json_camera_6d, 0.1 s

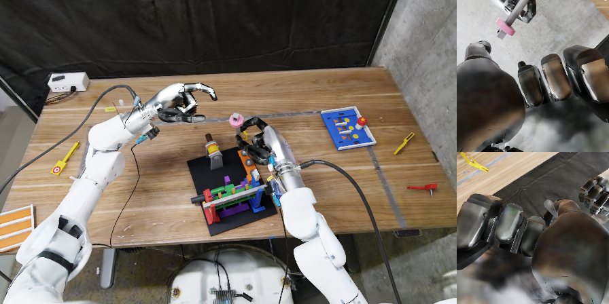R 26 -50 763, -83 -23 51, -48 76 -43, 9, tips -14 -156 235, -15 -173 236, 3 -143 142, 23 -147 143, 40 -148 124. L -51 -106 717, 90 38 -22, 44 -81 38, 51, tips -48 137 234, -48 198 234, -19 151 138, 1 153 133, 18 163 120. Camera 875, 0 -55 -83
{"right": {"position": [0.026, -0.050, 0.763], "rotation": [0.294, 0.603, 0.742, -0.478, 0.765, -0.432], "gripper": 0.009, "thumb": [-0.014, -0.156, 0.235], "index": [-0.015, -0.173, 0.236], "middle": [0.003, -0.143, 0.142], "ring": [0.023, -0.147, 0.143], "little": [0.040, -0.148, 0.124]}, "left": {"position": [-0.051, -0.106, 0.717], "rotation": [0.032, 0.437, 0.899, 0.439, -0.814, 0.380], "gripper": 0.051, "thumb": [-0.048, 0.137, 0.234], "index": [-0.048, 0.198, 0.234], "middle": [-0.019, 0.151, 0.138], "ring": [0.001, 0.153, 0.133], "little": [0.018, 0.163, 0.120]}}

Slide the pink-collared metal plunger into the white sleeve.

{"right": {"position": [0.012, -0.057, 0.759], "rotation": [0.258, 0.600, 0.757, -0.488, 0.757, -0.434], "gripper": 0.000, "thumb": [-0.014, -0.156, 0.235], "index": [-0.015, -0.173, 0.236], "middle": [0.003, -0.143, 0.142], "ring": [0.023, -0.147, 0.143], "little": [0.040, -0.148, 0.124]}, "left": {"position": [-0.051, -0.106, 0.717], "rotation": [0.030, 0.438, 0.899, 0.439, -0.813, 0.382], "gripper": 0.053, "thumb": [-0.048, 0.137, 0.234], "index": [-0.048, 0.197, 0.234], "middle": [-0.019, 0.151, 0.138], "ring": [0.001, 0.153, 0.133], "little": [0.018, 0.163, 0.120]}}
